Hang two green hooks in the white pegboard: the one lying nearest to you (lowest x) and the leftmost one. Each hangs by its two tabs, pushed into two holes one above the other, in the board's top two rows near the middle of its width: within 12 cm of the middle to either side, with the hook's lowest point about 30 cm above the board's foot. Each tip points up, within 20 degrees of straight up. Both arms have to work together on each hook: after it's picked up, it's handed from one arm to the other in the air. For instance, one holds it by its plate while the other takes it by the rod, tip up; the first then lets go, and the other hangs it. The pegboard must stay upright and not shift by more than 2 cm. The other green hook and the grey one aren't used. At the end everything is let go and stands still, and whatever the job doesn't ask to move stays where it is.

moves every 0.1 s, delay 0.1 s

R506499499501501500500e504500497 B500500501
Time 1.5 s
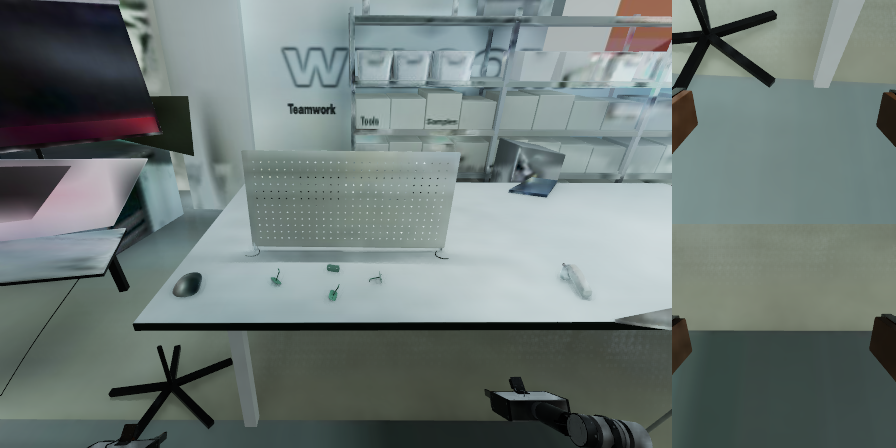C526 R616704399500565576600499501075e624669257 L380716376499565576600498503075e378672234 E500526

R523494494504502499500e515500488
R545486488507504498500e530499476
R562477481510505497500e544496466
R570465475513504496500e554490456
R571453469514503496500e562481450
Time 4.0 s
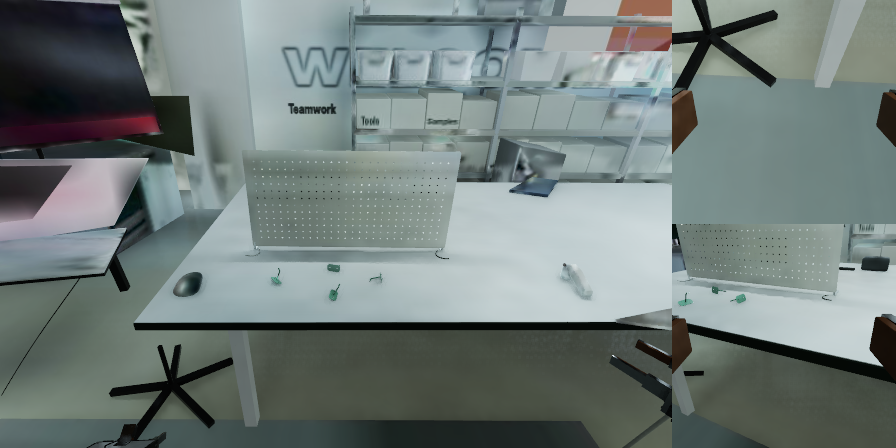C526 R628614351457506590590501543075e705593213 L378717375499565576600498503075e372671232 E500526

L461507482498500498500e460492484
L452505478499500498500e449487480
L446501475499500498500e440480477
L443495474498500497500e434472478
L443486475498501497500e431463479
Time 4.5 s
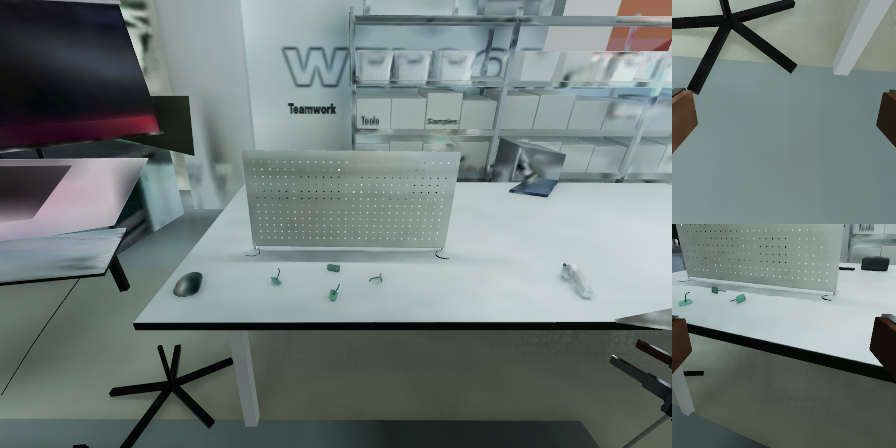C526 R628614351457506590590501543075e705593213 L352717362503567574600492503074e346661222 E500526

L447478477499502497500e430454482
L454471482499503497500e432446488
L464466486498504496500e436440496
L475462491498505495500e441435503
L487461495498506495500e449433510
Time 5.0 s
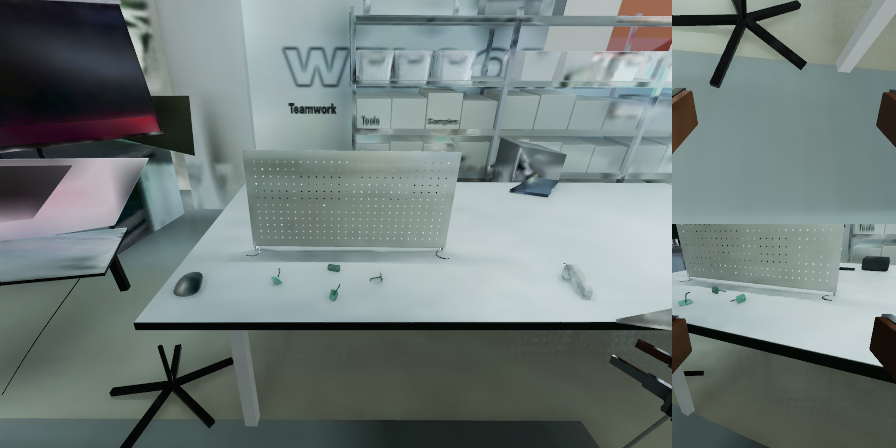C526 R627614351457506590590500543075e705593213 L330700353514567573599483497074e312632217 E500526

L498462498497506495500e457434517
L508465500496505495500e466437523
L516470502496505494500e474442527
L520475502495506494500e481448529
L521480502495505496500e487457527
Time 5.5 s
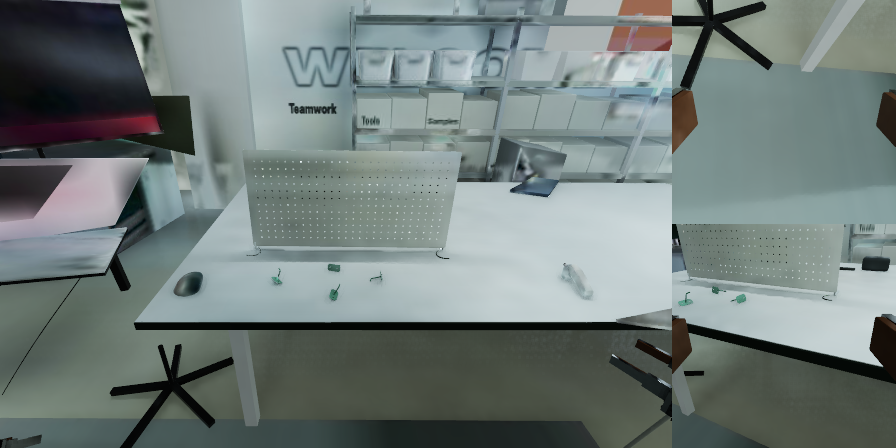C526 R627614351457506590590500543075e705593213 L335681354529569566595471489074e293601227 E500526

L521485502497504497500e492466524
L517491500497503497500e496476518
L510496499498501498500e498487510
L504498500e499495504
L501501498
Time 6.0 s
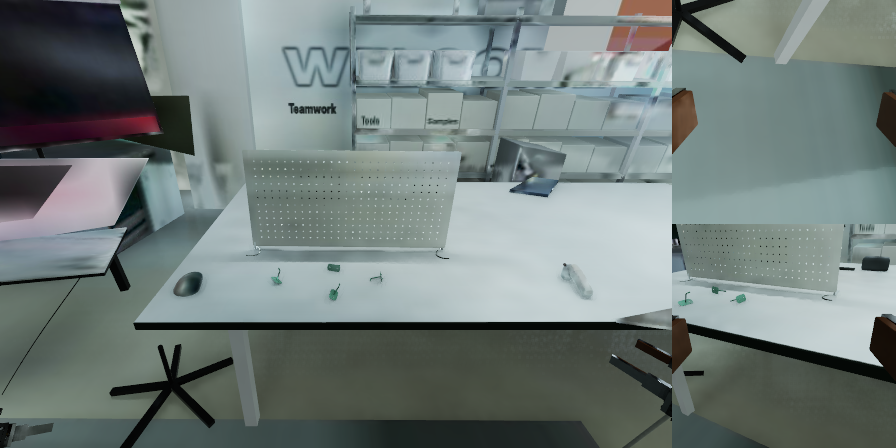C526 R627614351457506590590500543075e705593213 L341676355534570563593467486074e290588236 E500526

hold
hold
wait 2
L499500501499501501500e499495505
L492497505498501505500e499488510
L484491510498502509500e499480515
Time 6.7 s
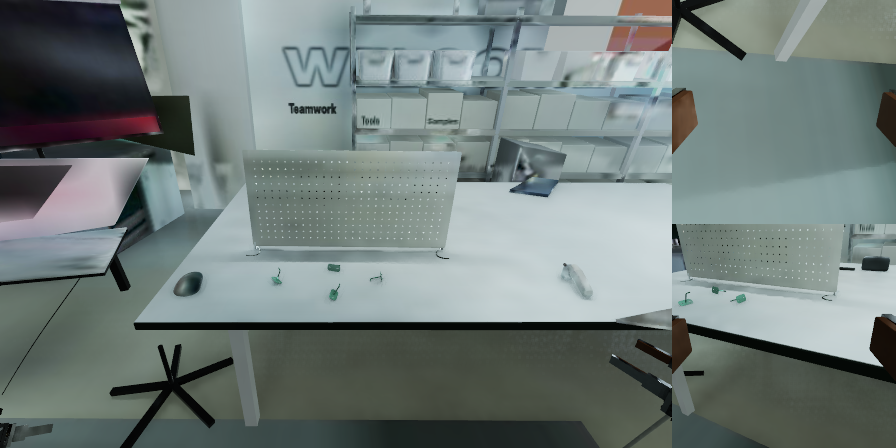C526 R627614351457506590590500543075e705593213 L340676356533572561594469486074e290583239 E500526

L480485515497504512500e500473523
L480480521495505515500e503467531
L487474527496506516500e506464540
L499471531496507517500e511463547
L512462539496509517500e518464553
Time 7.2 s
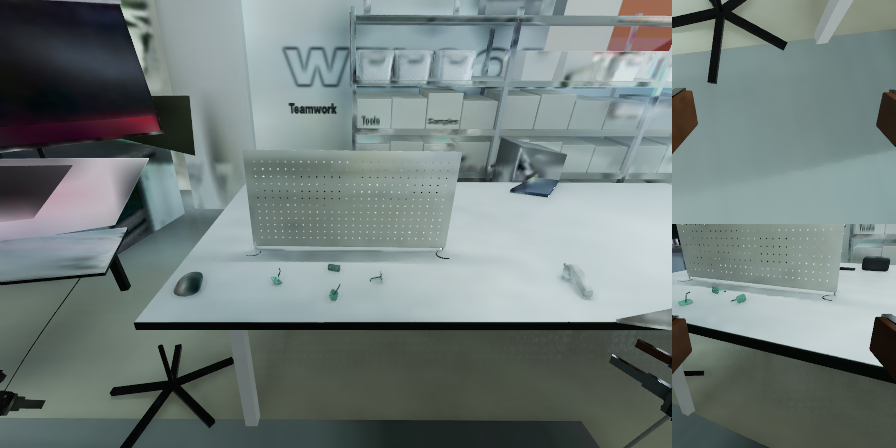C526 R627614351457506590590500543075e705593213 L331663368515584553597496478074e293568257 E500526

L533465537495511515500e525469559
L553467535495512513500e532475562
L570471530495514511500e538482564
L586477521494516509500e544490563
L598483510493516506500e549497561
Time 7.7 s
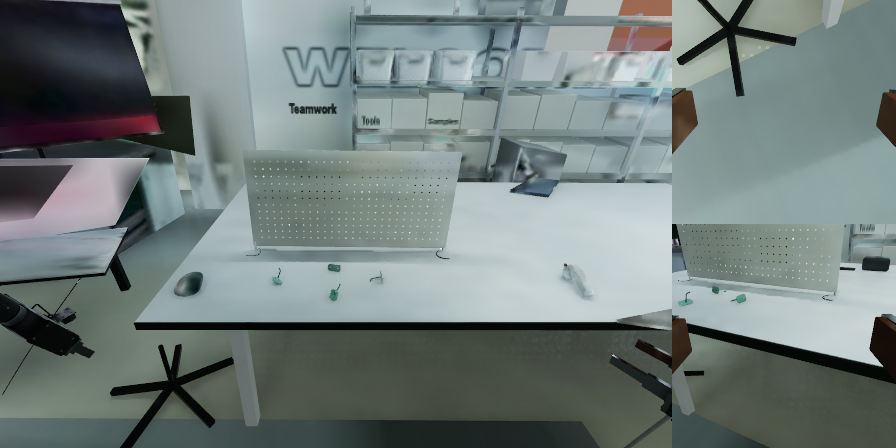C526 R627614351457506590590500543075e705593213 L362645386506591540587515454074e310555289 E500526

L604489498492516504500e551504556
L604493486492517502500e552511549
L599495476491516500500e550514541
L589496469491514499500e547516535
L576497468492513498500e541517527
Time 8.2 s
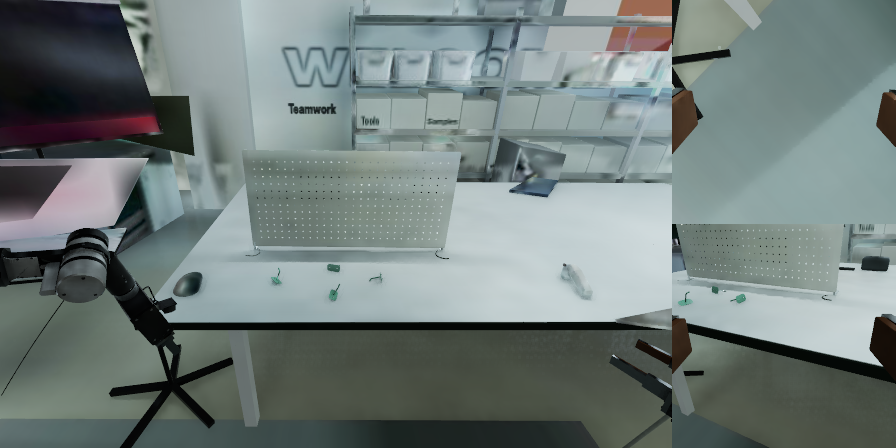C526 R628613351457506590590500543075e705593213 L416640379512597522569508428074e335559315 E500526

L560497470493511499500e534515520
L543498476495508499500e526512514
L524499486497505499500e514507507
L509500495e505503502
L502500499
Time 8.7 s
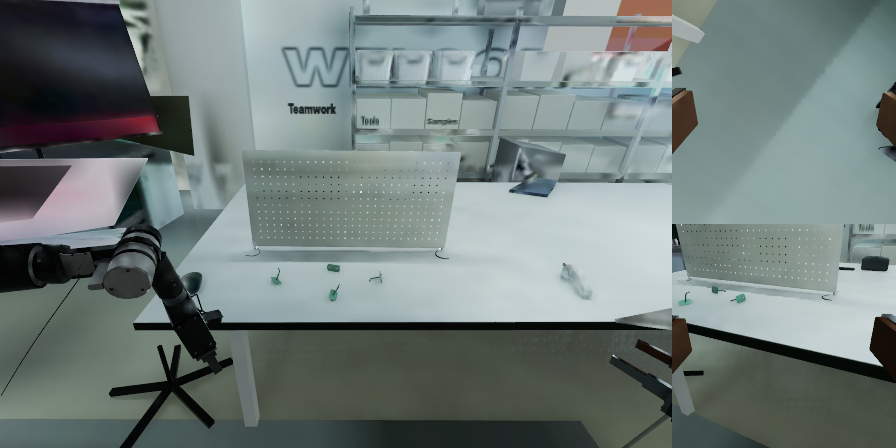C526 R628613351457506590590500543075e705593213 L436639369516598512560500420074e348564323 E500526

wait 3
B505499500
B510499500
B515498501
B518497501
B520497500
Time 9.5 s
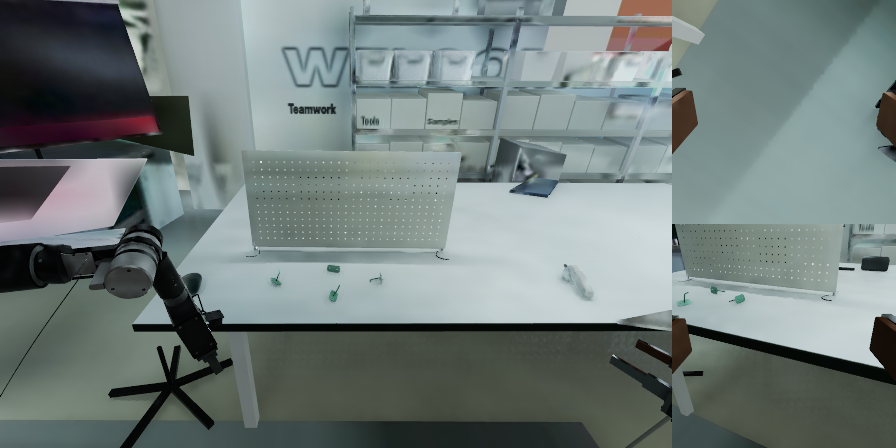C526 R627613352457506590590500543075e705593214 L436639370516598512560500420074e348564324 E500526

B520496500
B521496500
B521496500
B521496500
B520496500
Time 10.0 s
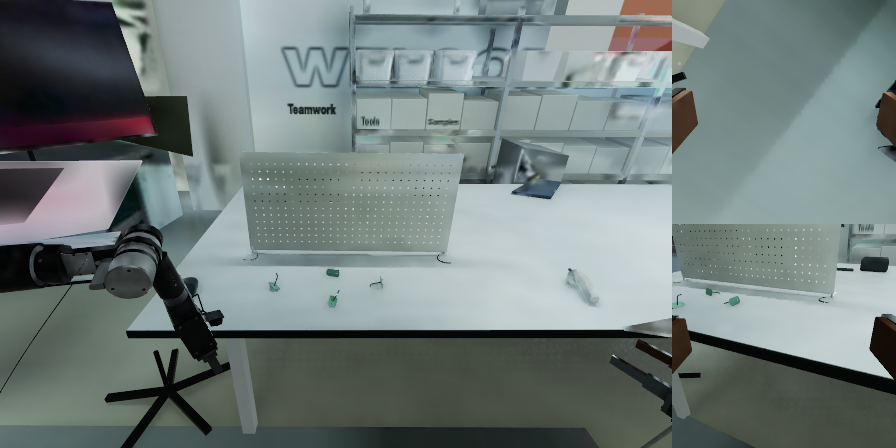C525 R627609355457506590590500543075e704588217 L435634374516598512559500420074e347560328 E500526

B520496500
B520496500
B520496500
B521496500
B521496500
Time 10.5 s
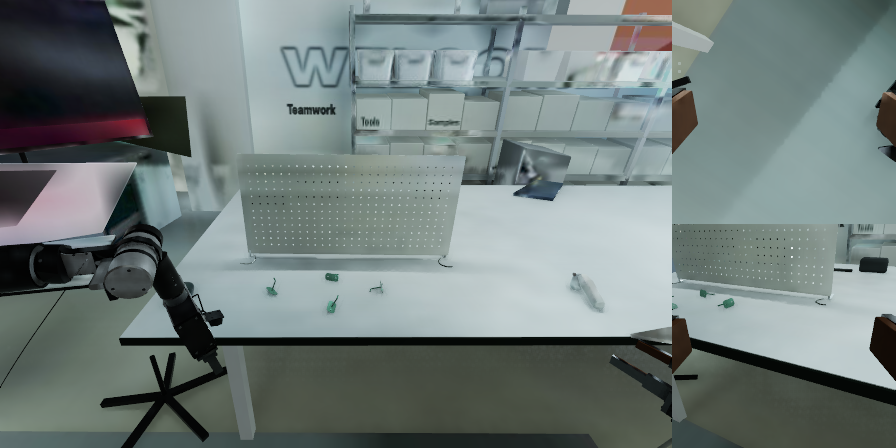C524 R630609356458506590591500543075e706588217 L439635375517598512559500419074e350560330 E500526

B521495500
B521495500
B520495500
B520496500
B520496500
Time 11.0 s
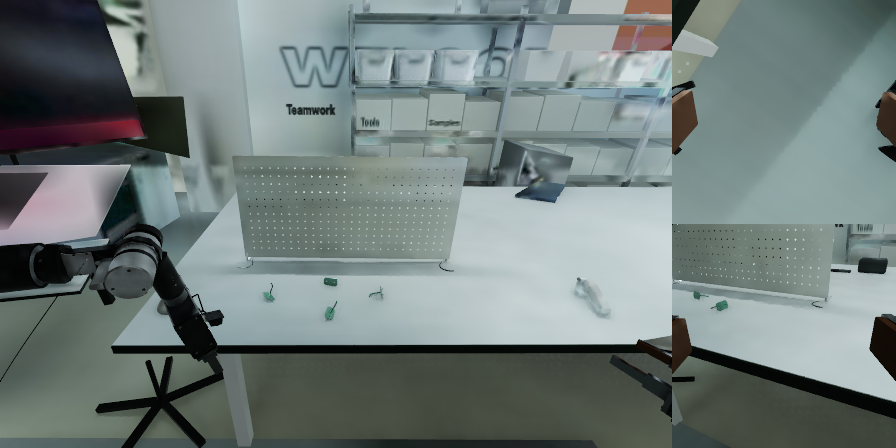C525 R629610353457506590590500543075e706589216 L437635371516598512560500420074e349561326 E500526

B520496500
B521496500
B521496500
B521496500
B521496500
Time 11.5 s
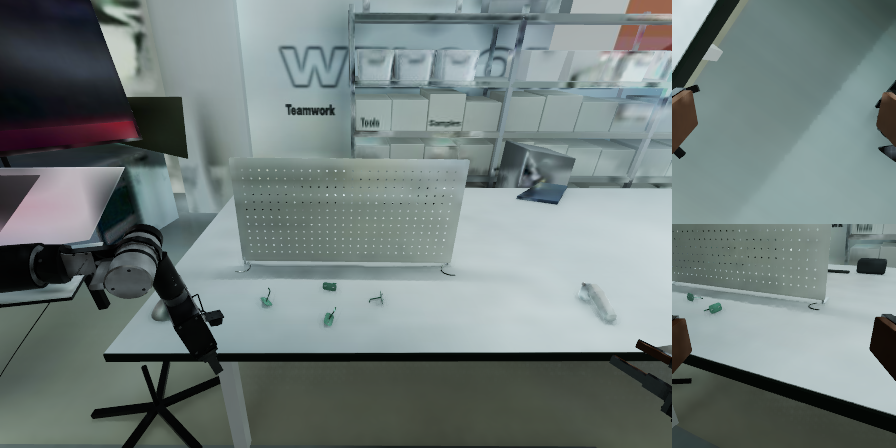C525 R627608356457506590590500543075e703587218 L435633374516598512559500420074e347558328 E500526

B520496500
B520496500
B520496500
B520496500
B521496500
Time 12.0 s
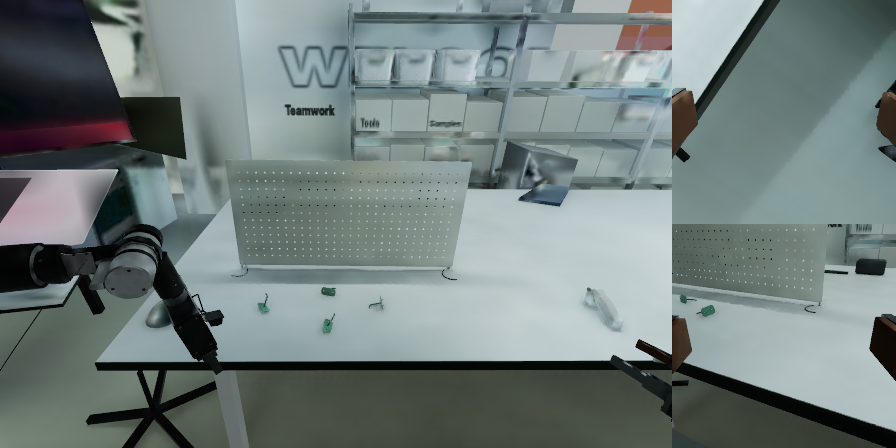C525 R628609353457506590590500543075e705588215 L437634372516598512559500419074e349560327 E500526

B521496500
B521495500
B521495500
B520495500
B520496501
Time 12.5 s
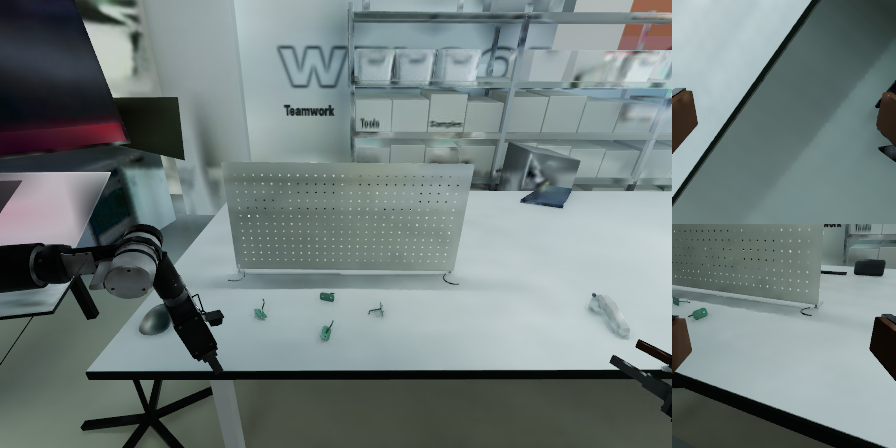C525 R625611354456506590590500544075e704590217 L434636370516598513560500420074e346561324 E500526

B520496500
B520496500
B521496500
B521496500
B521496500
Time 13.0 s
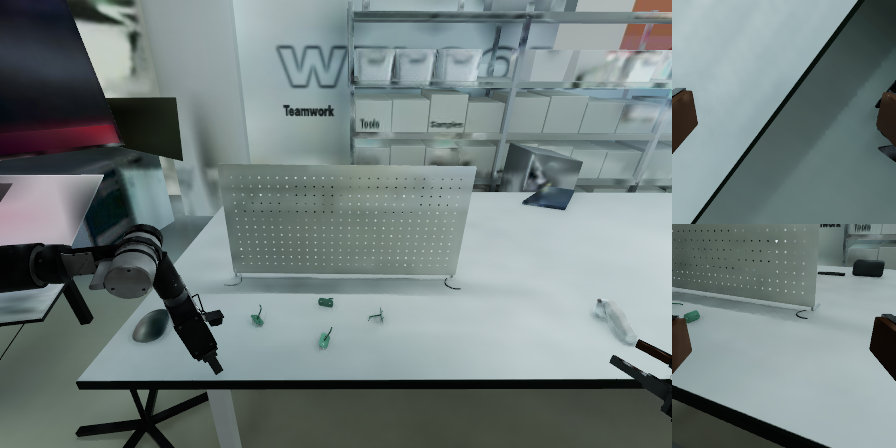C525 R628609352457506590590500543075e704589214 L437635371517598512559500419074e348560326 E500526

B521496500
B520496500
B520496500
B520496500
B520496500
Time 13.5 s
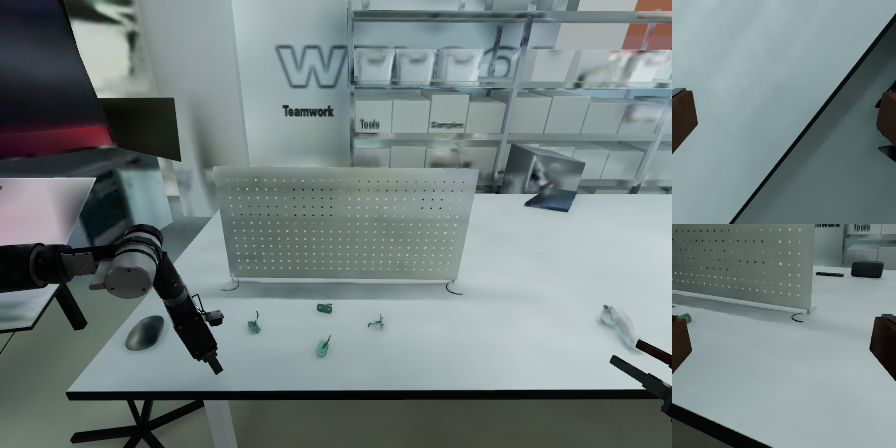C524 R632605358458506590591500543075e707584220 L440631378517598512559500419074e352556333 E500526

B521496500
B521495500
B521495500
B521495500
B520496500
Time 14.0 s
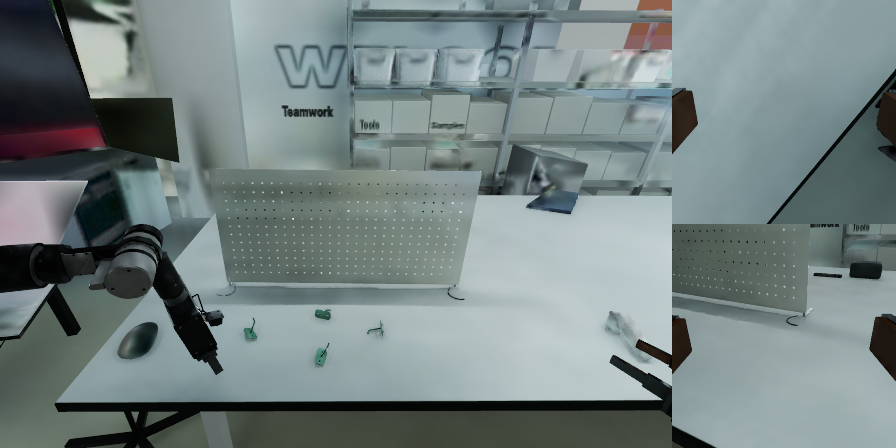C525 R629609355456506590590500544075e707589218 L437635372516598513560500420074e350560325 E500526

B520496500
B520496500
B520496500
B521496500
B521496500
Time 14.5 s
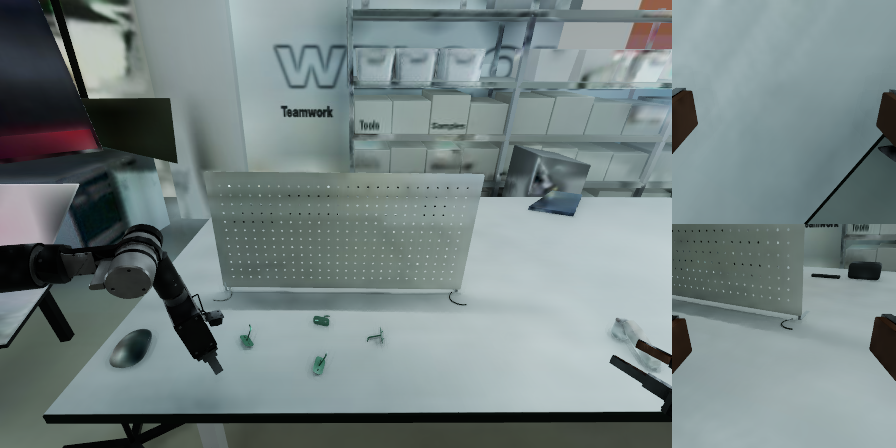C524 R629610354457506590590500543075e705589216 L437635374517598512559500419074e349561329 E500526

B521496500
B521496500
B520496500
B520496500
B520496500
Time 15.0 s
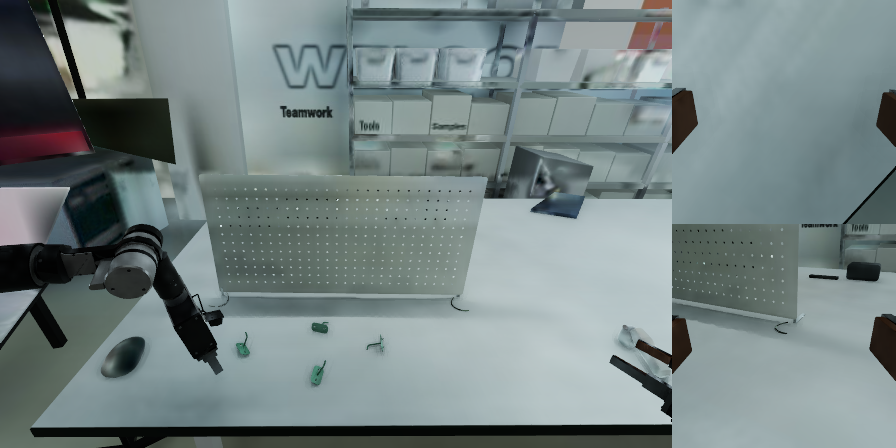C525 R628611358455506589589500545075e708590222 L436636372516598513561500421074e349561324 E500526

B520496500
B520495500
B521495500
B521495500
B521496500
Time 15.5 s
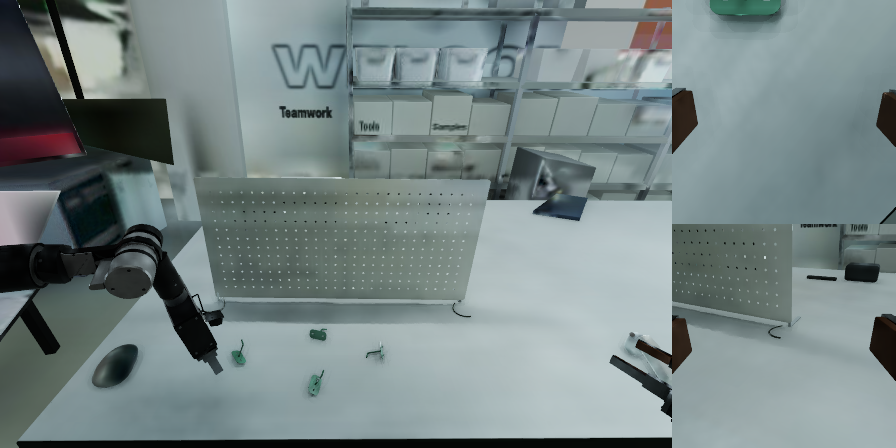C525 R629611350458506590591500542075e705590212 L438636370517598512559500419074e349562325 E500526

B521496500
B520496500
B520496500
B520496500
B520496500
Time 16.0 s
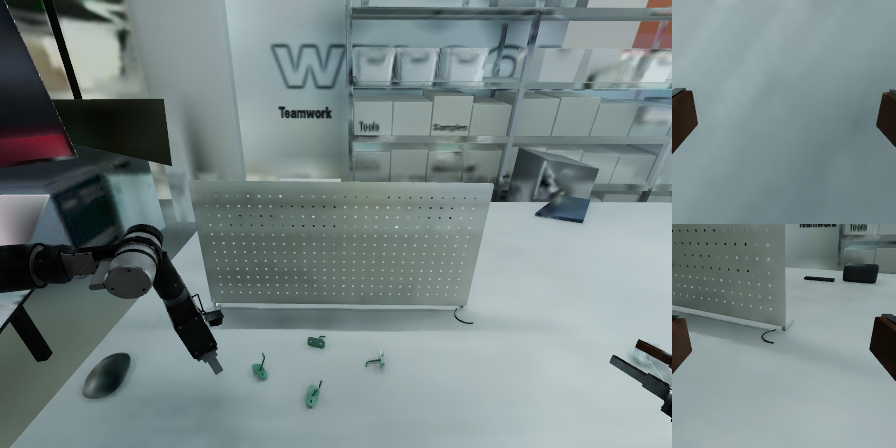C525 R628611355457506590590500543075e704590217 L436636374516598512559500419074e348562329 E500526

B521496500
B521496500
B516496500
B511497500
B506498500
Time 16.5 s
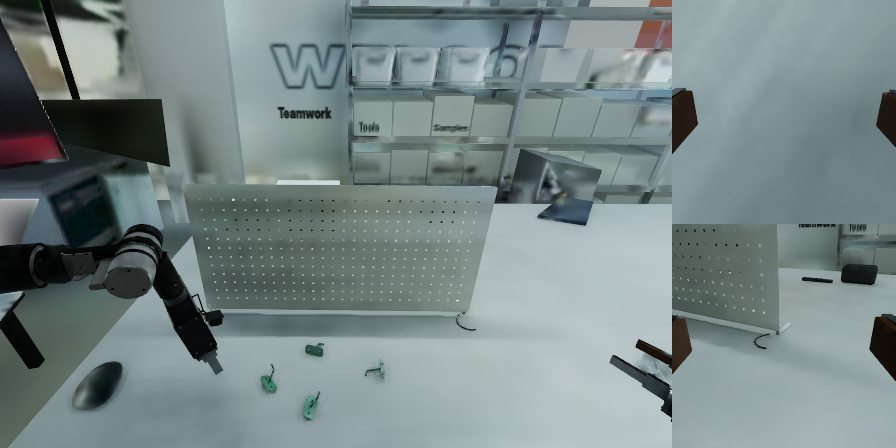C526 R628610353457506590590500543075e704589215 L436636372516598512559500419074e348561327 E500526

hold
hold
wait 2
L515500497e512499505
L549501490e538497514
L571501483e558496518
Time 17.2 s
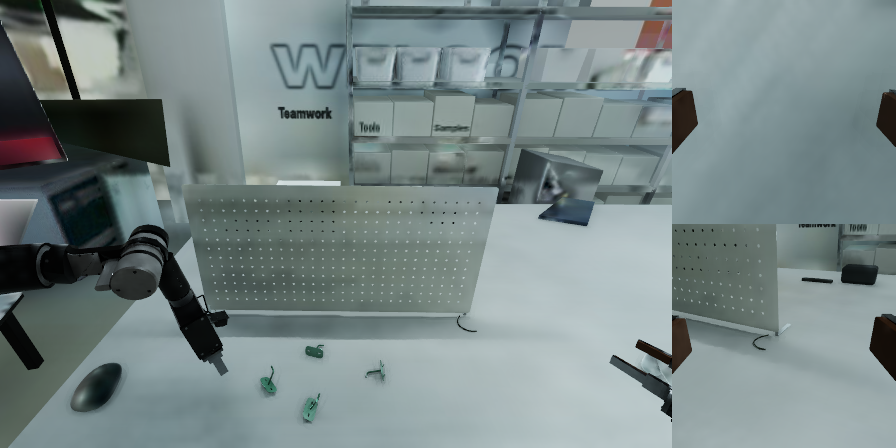C526 R627610353457506590590500543075e704589214 L446636370517598512560500420074e353561329 E500526

L557501483e547496512
L524501492e519498504
L504500499
hold
hold
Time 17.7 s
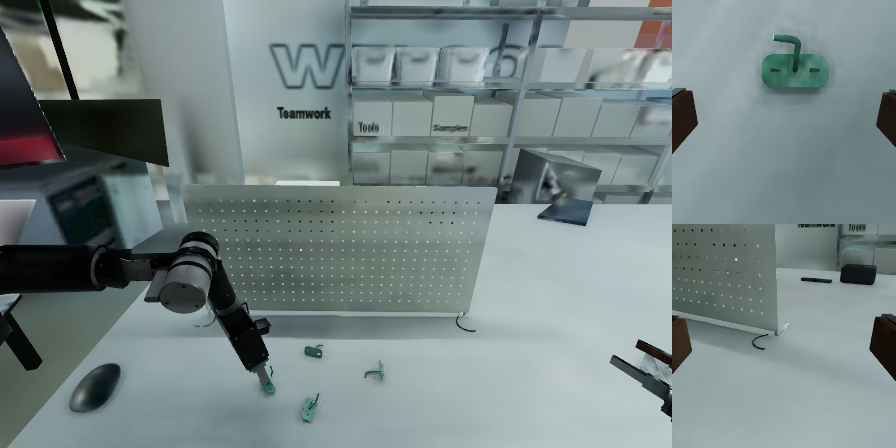C526 R627610352457506590590500543075e704589214 L460636366517598512559500419074e368561333 E500526

hold
L504515502e504509501
L513542504e513525504
L514547502e515527504
L506523500e507513501
L501504500
hold
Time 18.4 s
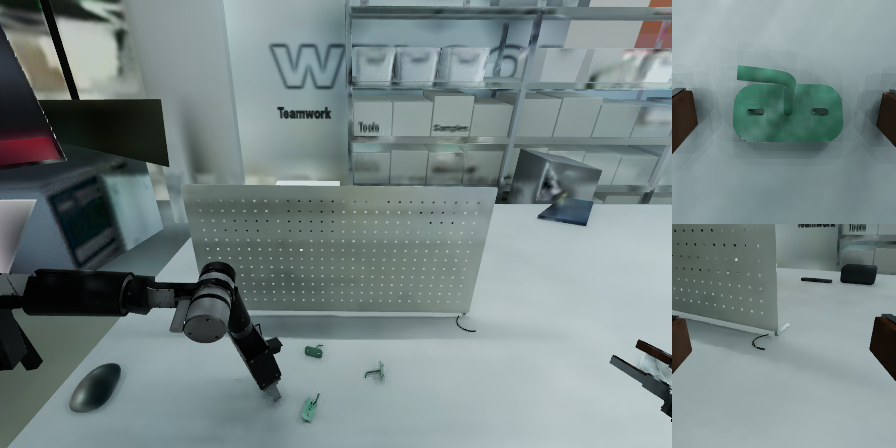C526 R628610352457506590590500543075e704589214 L465650367516598512559500419074e372568334 E500526

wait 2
L500502500500499499495
L500503500500499499495
L500502500500500500492
L500502500500500500492
L500502500500500500492
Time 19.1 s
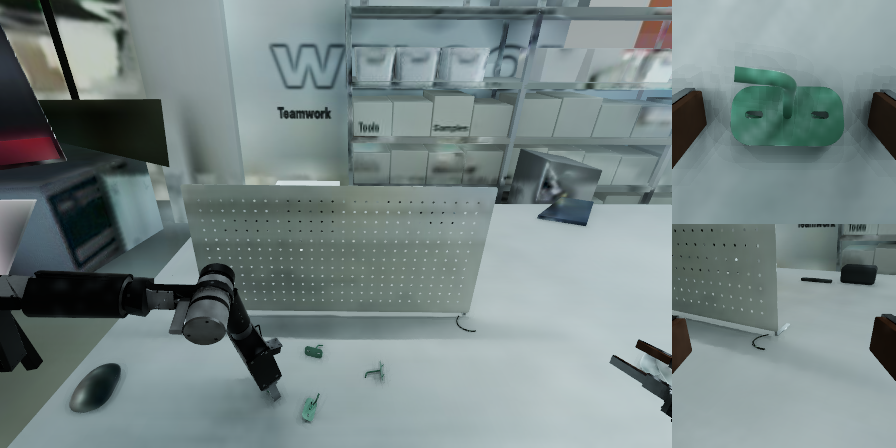C526 R628610352457506590590500543075e704589214 L465651367517598513560500420065e372568334 E500526

L500501500500500500492
L500500500500500500492
L500501500500500500494
L500501500500500500492
L500500500500500500492
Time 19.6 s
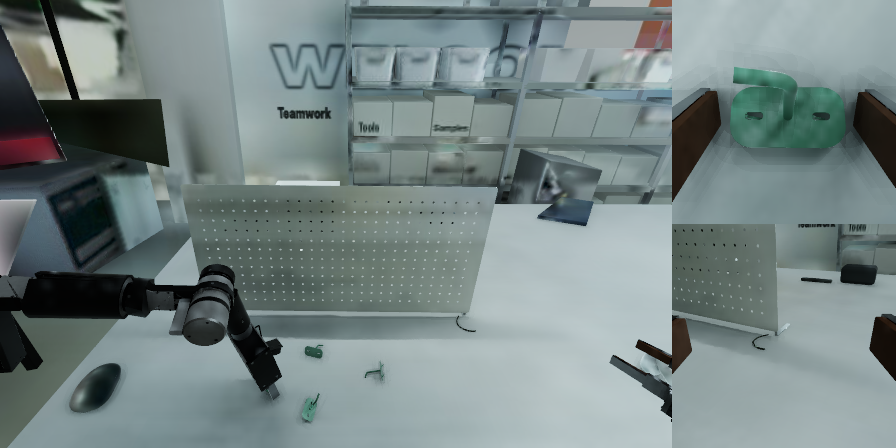C526 R627610353457506590590500543075e704589214 L465651368517598513560500420052e372568334 E500526

L500500500500500500492
L500501500500500500492
L500501500500500500492
L500500499500500500492
L500500499500500500495
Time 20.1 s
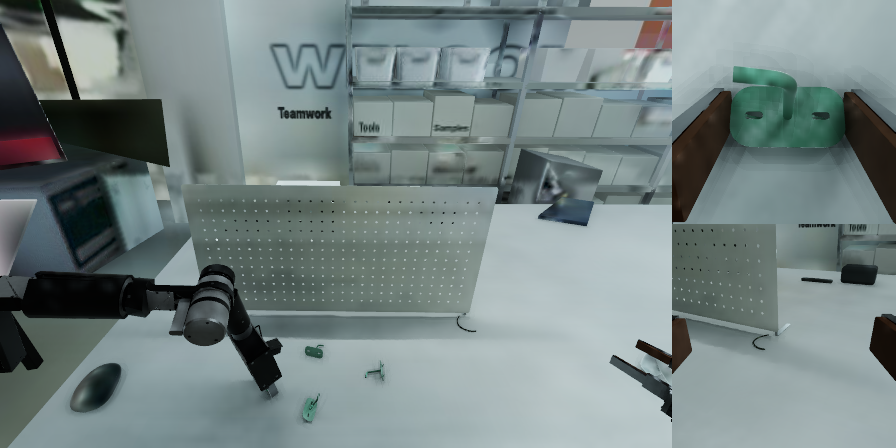C526 R628610352457506590590500543075e704589214 L465651367517598513560500420044e372568334 E500526

L500500500499500500495
L500497500500500500506
L500493500
L500489500
L501487500
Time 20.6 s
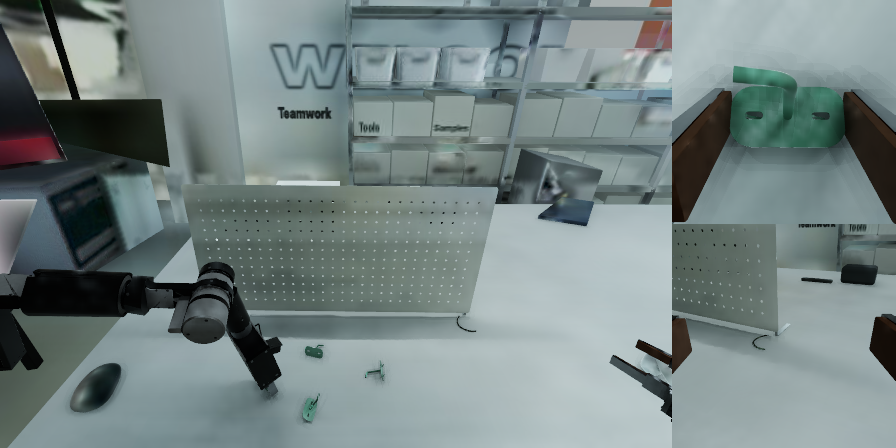C526 R628610352457506590590500543075e704589214 L465648367517598513560500420044e372567334 E500526

L501486501
L500492501
L500492500
L500488500
L500486501
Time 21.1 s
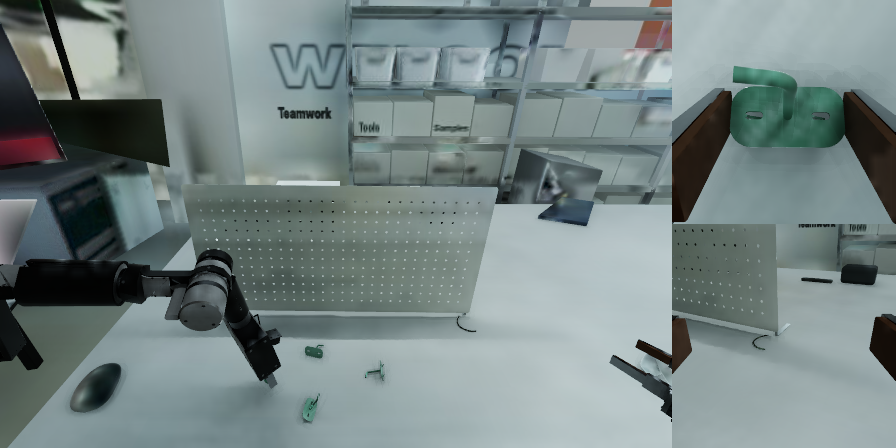C526 R628610352457506590590500543075e704589214 L465643367517598513560500420044e372563334 E500526

L500486500
L501486500
L501487501
L500493501
L500498500
